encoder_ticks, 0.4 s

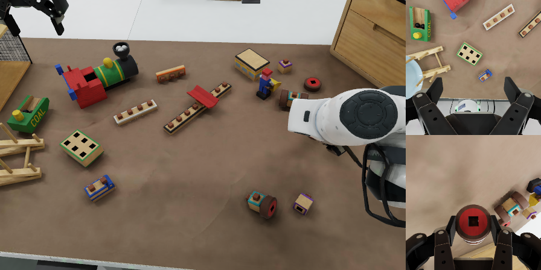R joints 20 -7 -4 -147 -72 165 -43, 500 -210 85, 57 -7 -82, 67 62 41, 51. L joints 1 -8 -3 -101 -3 91 -2, 500 383 344, -3 -2 -100, 5 -100 2, 88. Camera -7 -2 703, 61 9 -79, 9 -100 -4
2274,1970,1997,372,1234,3925,1559,51,2060,1959,2009,899,2019,3079,2022,88

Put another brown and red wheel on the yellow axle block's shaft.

2255,1978,1992,377,1025,3991,1516,11,2060,1959,2009,899,2019,3079,2022,88
